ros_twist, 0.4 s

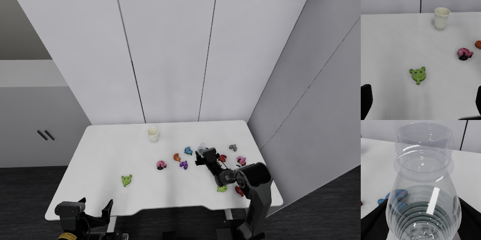R 408 -175 93, 90 31 -30, 32 -95 -1, 61. L 109 279 247, 87 -12 -49, -12 -99 3, 100. Camera -81 -15 880, 69 -4 -72, -5 -100 1

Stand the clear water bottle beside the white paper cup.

right_twist: {linear: {x: -0.001, y: 0.000, z: 0.039}, angular: {x: 0.00, y: 0.00, z: 0.00}}
right_gripper: {position: 0.056}
left_twist: {linear: {x: 0.000, y: 0.000, z: 0.000}, angular: {x: 0.00, y: 0.00, z: 0.00}}
left_gripper: {position: 0.100}
